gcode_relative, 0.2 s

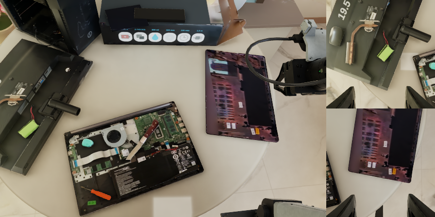R 270 -336 283, 40 2 -91, -1 -100 -3, 52. L 278 352 287, 44 -1 -90, -5 -100 -1, 51. Camera -1 0 713, 47 -10 -88, -10 -99 5

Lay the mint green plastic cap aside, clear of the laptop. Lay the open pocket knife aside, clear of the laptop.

T1 G91 G1 X1.9 Y26.2 Z-16.1 A0.8 B2.2 C-2.7 S42.3
T2 G91 G1 X-0.5 Y-14.4 Z-15.3 A1.7 B1.4 C-7.7 S41.9
